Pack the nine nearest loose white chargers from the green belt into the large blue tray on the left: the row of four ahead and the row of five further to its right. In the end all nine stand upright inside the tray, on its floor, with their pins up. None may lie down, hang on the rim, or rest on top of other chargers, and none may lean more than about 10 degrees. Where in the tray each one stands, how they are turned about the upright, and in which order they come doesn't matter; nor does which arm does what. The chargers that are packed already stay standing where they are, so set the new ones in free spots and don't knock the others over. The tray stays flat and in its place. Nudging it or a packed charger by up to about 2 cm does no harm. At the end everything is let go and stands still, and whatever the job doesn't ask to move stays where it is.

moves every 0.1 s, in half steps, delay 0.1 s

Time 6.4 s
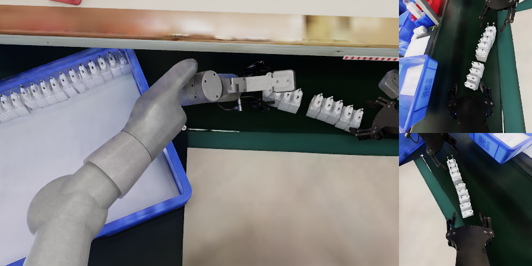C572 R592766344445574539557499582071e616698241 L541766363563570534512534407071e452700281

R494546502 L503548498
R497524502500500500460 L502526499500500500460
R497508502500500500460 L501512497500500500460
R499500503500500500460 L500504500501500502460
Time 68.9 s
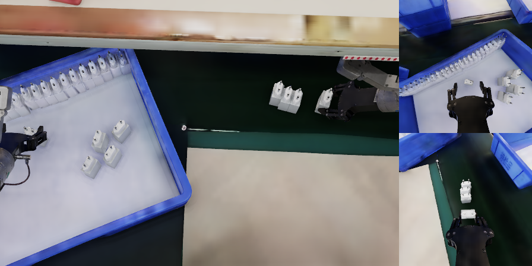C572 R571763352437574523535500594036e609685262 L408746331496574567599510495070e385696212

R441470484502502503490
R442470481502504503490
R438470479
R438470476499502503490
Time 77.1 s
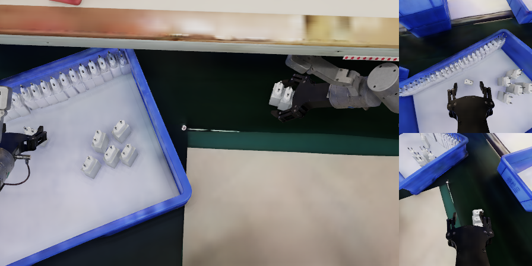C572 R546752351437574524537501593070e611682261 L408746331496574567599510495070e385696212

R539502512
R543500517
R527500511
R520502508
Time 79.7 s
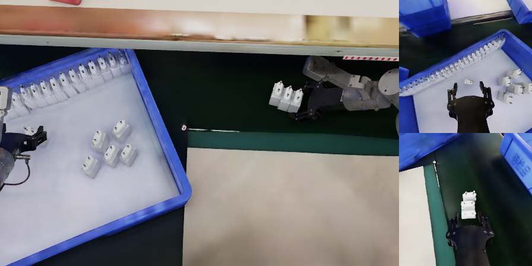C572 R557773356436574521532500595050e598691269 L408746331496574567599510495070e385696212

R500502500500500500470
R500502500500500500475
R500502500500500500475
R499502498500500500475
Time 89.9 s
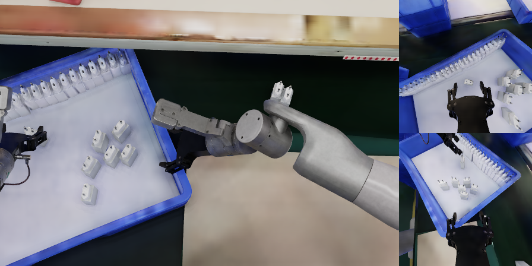C572 R485746321434574514522501598070e597689270 L408746331496574567599510495070e385696212

R571508537501506497500
R570508535
R571510537500504500500
R571510537500506500500e523498480
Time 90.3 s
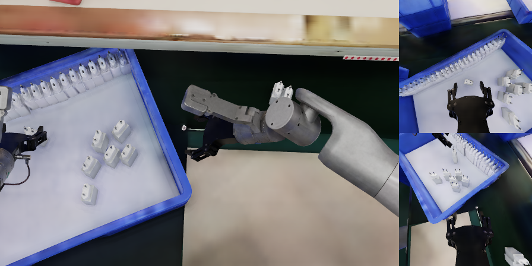C572 R499747328435574516524500597070e603686267 L408746331496574567599510495070e385696212

R570514535
R568514534499506498500
R570516535499506498500
R568514534
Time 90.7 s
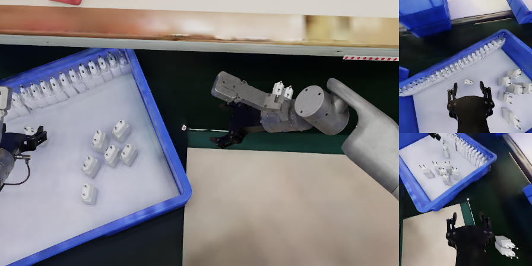C572 R512749335436574518527500596070e607685264 L408746331496574567599510495070e385696212

R570512535500504500500
R570510535500506500500
R570510535
R570510535499504498500
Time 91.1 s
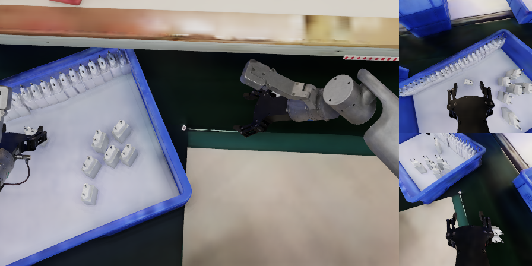C572 R525750342436574520530500595070e609684262 L408746331496574567599510495070e385696212

R570508535501506497500
R568506534
R567504532500504500500
R543504521e497506499
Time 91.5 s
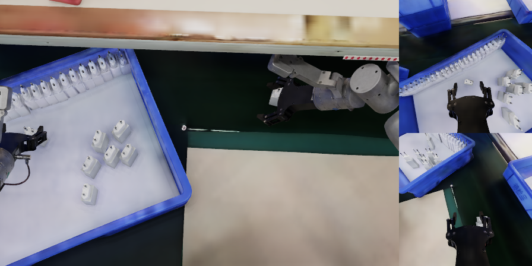C572 R538751349436574522533500595070e610682262 L408746331496574567599510495070e385696212

R537504519
R534506515498502501500
R538504518
R523500513
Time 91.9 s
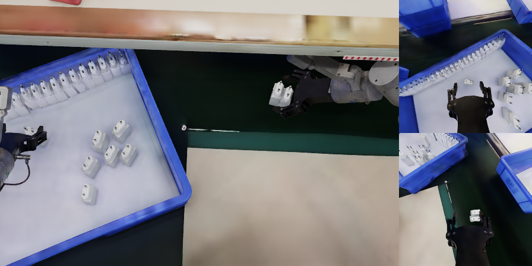C572 R546752353437574523535500594070e609683263 L408746331496574567599510495070e385696212

R519500511
R518502509
R518504509499502498500
R514504507
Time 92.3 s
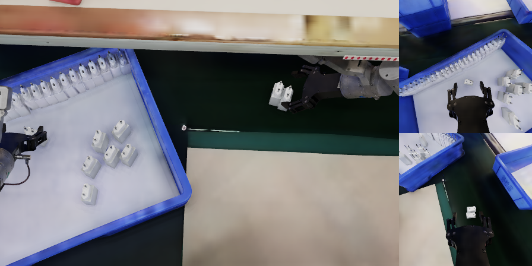C572 R551752355437574524535500594070e608682263 L408746331496574567599510495070e385696212

R513502505
R513502505
R511502505
R509504503
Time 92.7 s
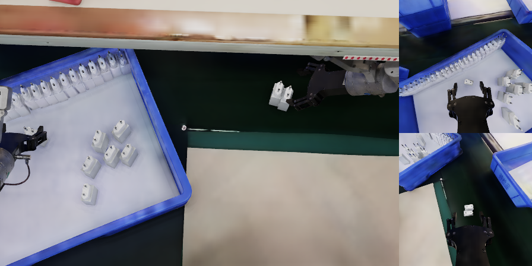C572 R553752357437574524536500593070e608682264 L408746331496574567599510495070e385696212

R506504501
hold
hold
hold
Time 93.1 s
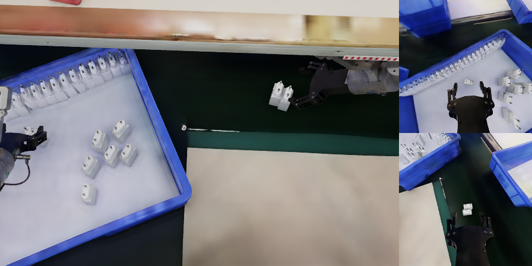C572 R554752357437574524536500593070e607683265 L408746331496574567599510495070e385696212

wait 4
R496522501
R494544502
R490562499
R490566499500498500500
R492568498
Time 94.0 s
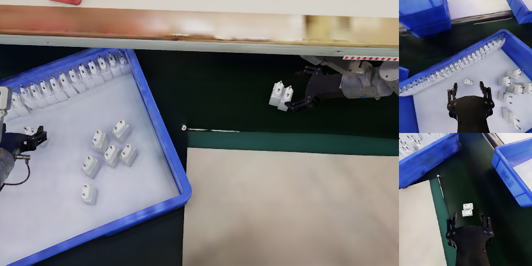C572 R553760358437574524535500594070e604686266 L408746331496574567599510495070e385696212

R493568497
R494558499
R494546499
R496526498497500499460
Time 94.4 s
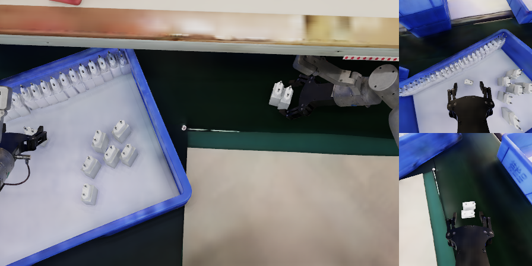C572 R552771358437574523534500594070e598690268 L408746331496574567599510495070e385696212

R498512497497500499460
R499502498500500500460
R500502500500500500470
R502502499500502500475
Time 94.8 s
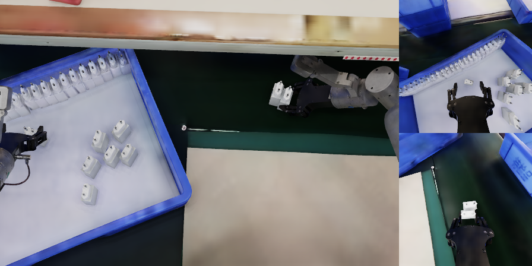C572 R552773358437574523534500594036e596691269 L408746331496574567599510495070e385696212

R502502499500500500475
R500500500500500500475
R504482499
R509464496
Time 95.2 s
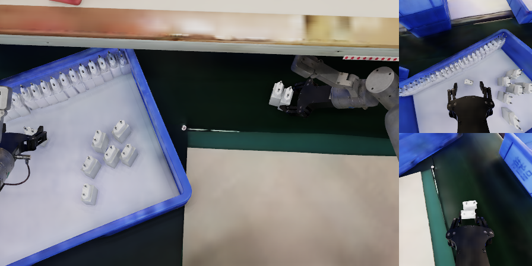C572 R552773358437575522534501594036e597691269 L408746331496574567599510495070e385696212

R516448499
R519440499
R510460501
R505482504
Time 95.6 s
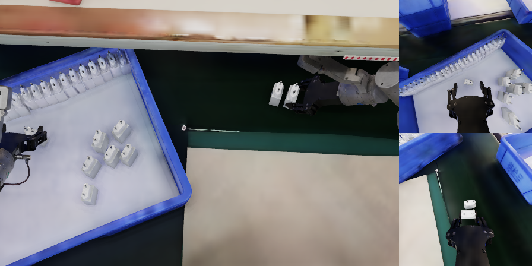C572 R554765356438575522535501594036e602688267 L408746331496574567599510495070e385696212

R499494503
R498494501
R498496501
R499496503
R501496502
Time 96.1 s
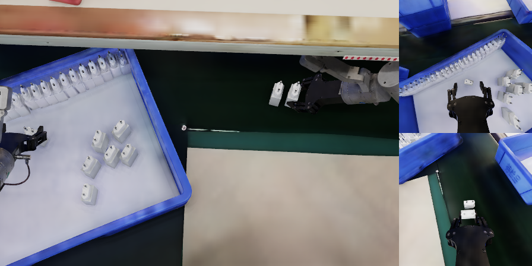C572 R555764356437575523534501594036e603687266 L408746331496574567599510495070e385696212

hold
hold
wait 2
R497482485
R495462467
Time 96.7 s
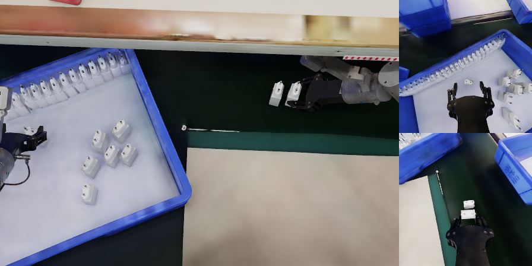C572 R554763356437575523535500594036e604686265 L408746331496574567599510495070e385696212

R486454458
R478456457
R459466460502498503490
R449476467
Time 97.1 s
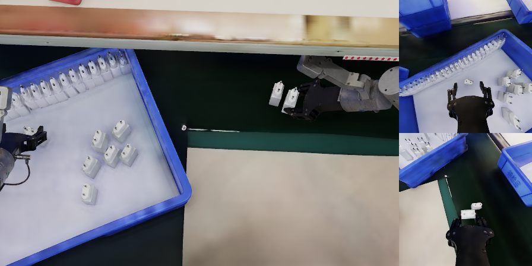C572 R550755349437574523535500594036e612683259 L408746331496574567599510495070e385696212

R439486466
R436488469499498503490
R436488469501498504490
R437490470
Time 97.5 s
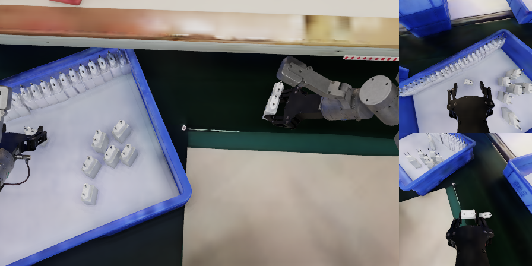C572 R538751343435573523534500594036e614683257 L408746331496574567599510495070e385696212

R436490469499500503490
R434488470501498504490e495520496
R433490468e492524498
R433492468501498504490
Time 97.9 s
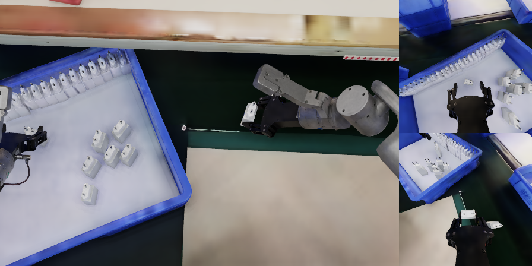C572 R525748338434571524534500594036e613685256 L408746331496574567599510495070e385696212

R432492466
R433492468499498503490
R430490468
R433490468501498504490
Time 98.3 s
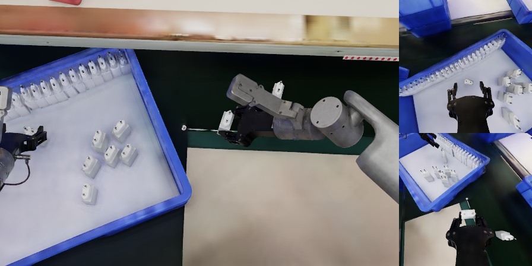C572 R513745332432570524534500594036e611689257 L408746331496574567599510495070e385696212

R432492466
R432496466
R429494466
R430494468
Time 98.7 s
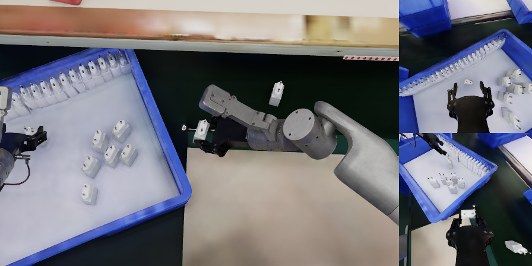C572 R500744327431569524533500594036e607692260 L408746331496574567599510495070e385696212

R430496468
R430498468499496498490
R429500466
R427500467498498497490e448534516
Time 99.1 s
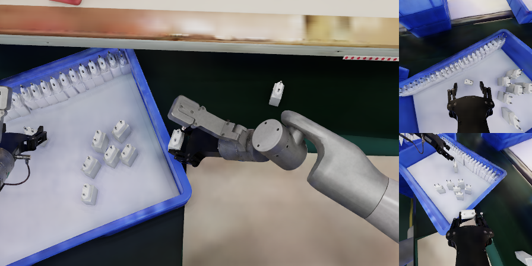C572 R487743321432569524533500594036e600697263 L408746331496574567599510495070e385696212

R428502464e445534515
R426498465497498499490
R429500466498496497490
R430502468
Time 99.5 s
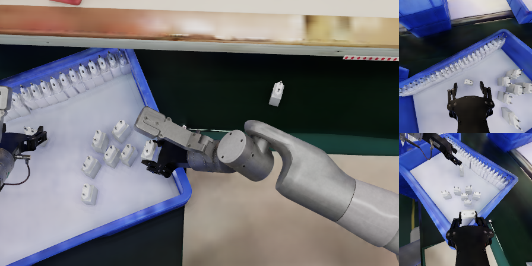C572 R473743316433571523532500595036e589702267 L408746331496574567599510495070e385696212

R430506468498498497490
R430512465
R432524466498498497490
R437536468e448502513
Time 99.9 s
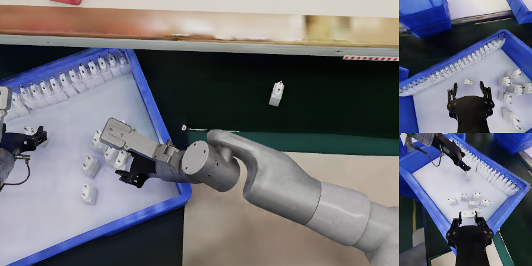C572 R460744311435573522532500595036e578706269 L408746331496574567599510495070e385696212

R452550475498498497490e462498511
R464558486
R478568493
R486574490
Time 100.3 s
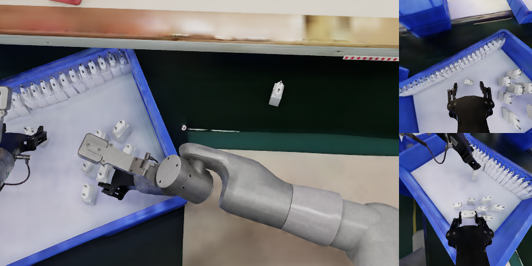C572 R451753307436574521531500595036e570707270 L408746331496574567599510495070e385696212

R496572493
R497566492
R499550496
R499538496
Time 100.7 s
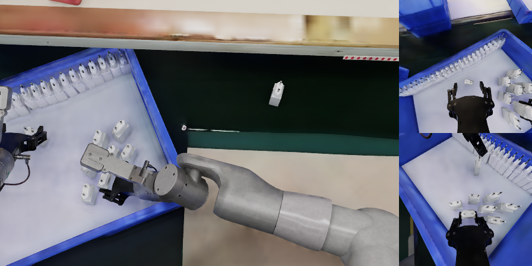C572 R450766306436574521531500595036e569709269 L408746331496574567599510495070e385696212

R499520496499500498514
R499510496499500498514
R498504497499500498512
hold
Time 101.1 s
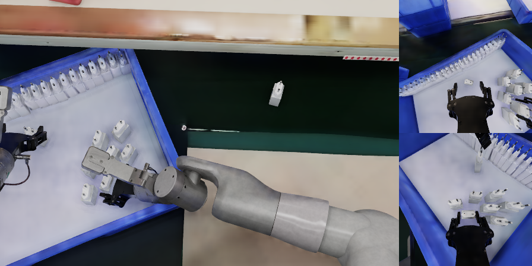C572 R450769306436574520531500595047e568710268 L408746331496574567599510495070e385696212

hold
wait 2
R503480498
R506456498
R509426499
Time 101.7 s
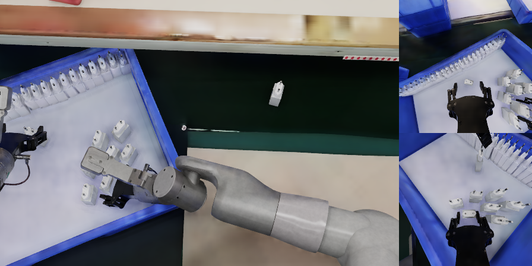C572 R450767305437575520531501595048e568710268 L408746331496574567599510495070e385696212

R513412501
R514408500
R516412502e521470520
R511446502e516476516
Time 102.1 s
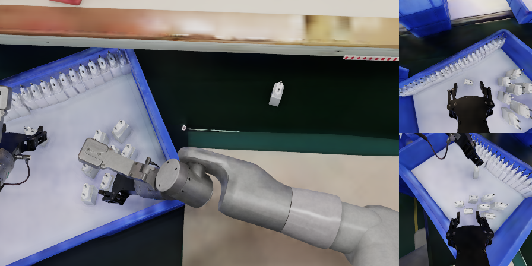C572 R453751304437575519531502595048e571707270 L408746331496574567599510495070e385696212

R506478508
R502498503
hold
hold
R523498516502510499522
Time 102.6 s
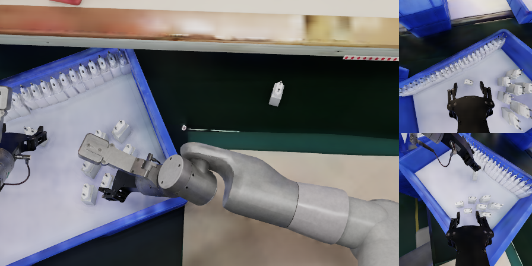C572 R454747305437575520531501595048e573705271 L408746331496574567599510495070e385696212

R546498529502522499522
R559502530498528501516
R561506529497528502500e538512477
R562506531498528501500e538504482
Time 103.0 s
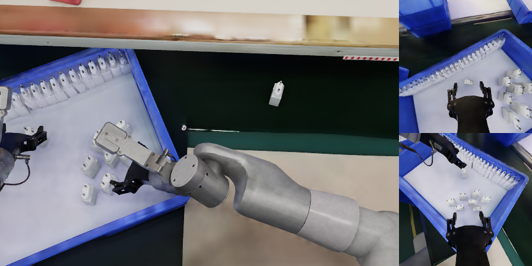C572 R462746311440574530545500589070e577709267 L408746331496574567599510495070e385696212

R563502537502530499500
R561500534500530500500
R561504529498528501500e529504483
R562506531498528501500e531494489
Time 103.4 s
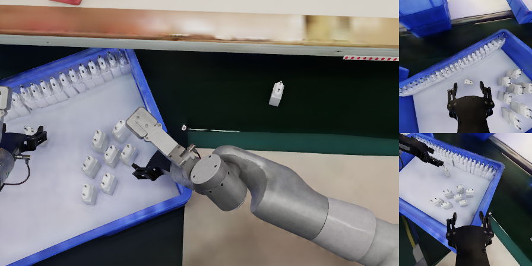C572 R475746318448574542563500578070e582711263 L408746331496574567599510495070e385696212

R563502537500528500500
R562502535500530500500
R560504532500530500500
R559508530498528501500e518500488
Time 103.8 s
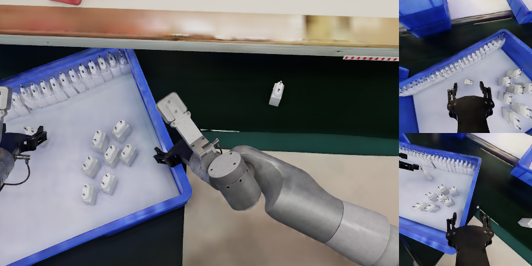C572 R487746326458574552578499563070e587711260 L408746331496574567599510495070e385696212

R560508532498528501500e519496492
R565508536499528498500
R562508535500530500500
R561514534500530500500
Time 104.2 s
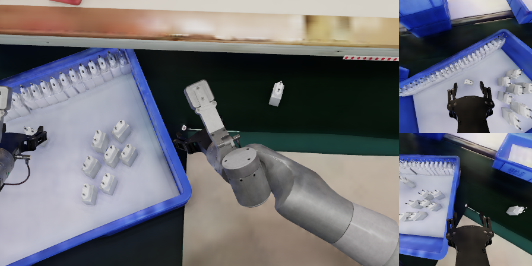C572 R500747333469574560589500546070e590712257 L408746331496574567599510495070e385696212

R560518532498528501500
R561518534498528501500
R564516534498530501500
R563512532497530499500
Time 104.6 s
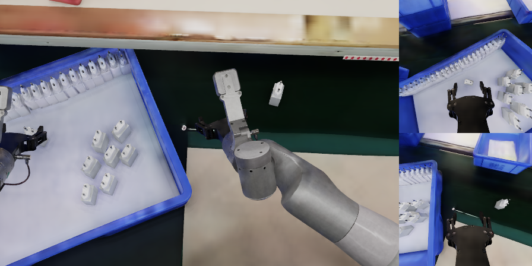C572 R512750340482574565596500527070e590713255 L408746331496574567599510495070e385696212

R561510534499530498500
R558508533500528500500e486516490
R558508533500528500500e484516491
R559508530498530501500
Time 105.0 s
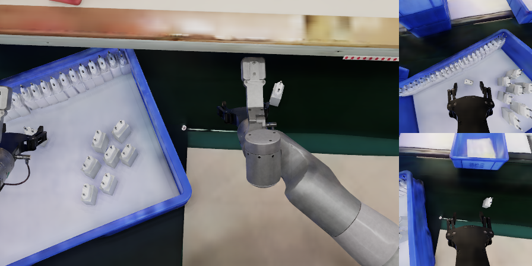C572 R525751347496574567600499506070e589715254 L408746331496574567599510495070e385696212

R557506531499530503500
R533504521499518503500
R528502517500514500500
R533500521500516500500
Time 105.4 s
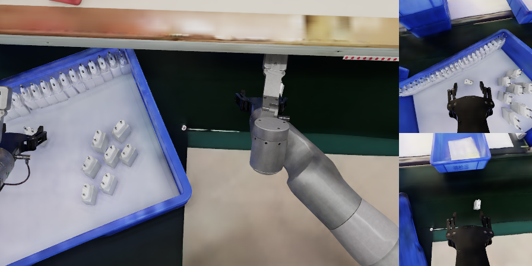C572 R534752352507574566599500489070e587716254 L408746331496574567599510495070e385696212

R536500521500516500500
R524498515500512500500
R518498512500510500500e486508500
R515498512500508500500e484508498
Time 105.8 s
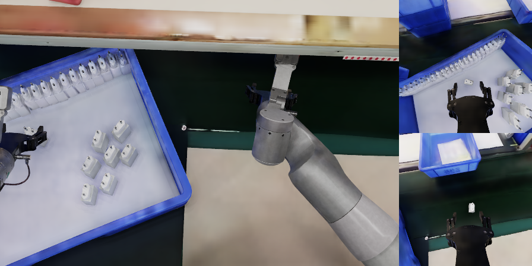C572 R540752356514574566598500480070e586716255 L408746331496574567599510495070e385696212

R513504505498508501500
R513504505500508500500
R512504507500506500500
R512502507500506500500
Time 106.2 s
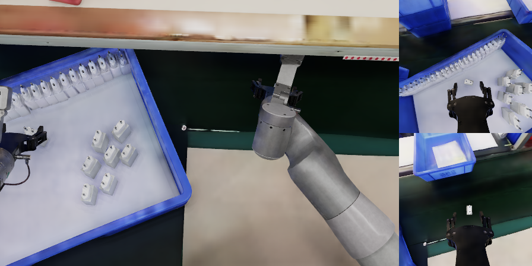C572 R543752357517574565597500475070e584717255 L408746331496574567599510495070e385696212

R513500508501506502500
R510498508
R505498504
Re492504498
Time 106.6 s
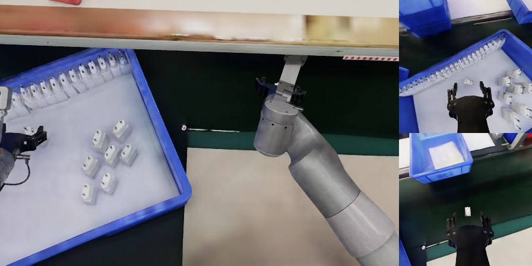C572 R545752358519574564596500472070e583717255 L408746331496574567599510495070e385696212

Re492504498
R496504498
R497504499
hold
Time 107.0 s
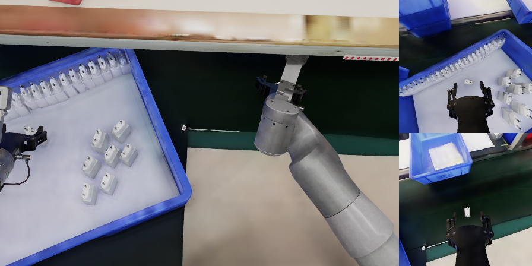C572 R545752359519574565596500472070e583717255 L408746331496574567599510495070e385696212

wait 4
R501520504
R503542508499502498500
R503560505
R502564506
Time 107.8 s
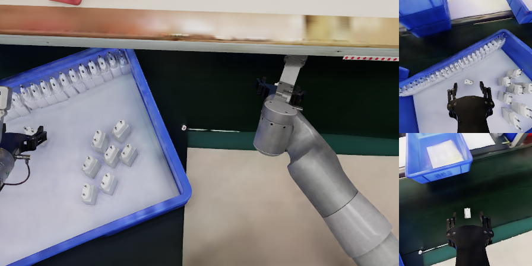C572 R546757360519574564596500471070e582718255 L408746331496574567599510495070e385696212

R502566503
R502564503e482516488
R501554502e481516489
R498546497
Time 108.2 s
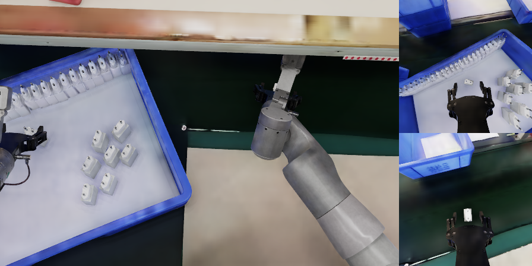C572 R546769361520574564596499471070e580719254 L408746331496574567599510495070e385696212

R499524498498500501460
R499508498500500500460
R498500501500500500460
R498500501500500500460
